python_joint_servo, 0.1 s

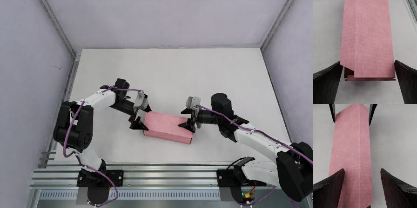R joints 29 67 28 13 -43 -22, 227 -57 129, 24 91 -33, 97 -24 6, 58. L joints -16 99 59 -48 66 82, 239 88 91, -24 -89 -39, -97 22 9, 84. Camera -167 21 946, 50 4 -87, 0 -100 -4
right.servo_j([0.509, 1.170, 0.496, 0.222, -0.754, -0.385])
right.gripper.move(0.058)
left.servo_j([-0.285, 1.723, 1.032, -0.834, 1.157, 1.426])
left.gripper.move(0.084)

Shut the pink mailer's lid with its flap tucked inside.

right.servo_j([0.493, 1.204, 0.513, 0.233, -0.775, -0.399])
left.servo_j([-0.287, 1.734, 1.036, -0.824, 1.157, 1.422])
left.gripper.move(0.085)
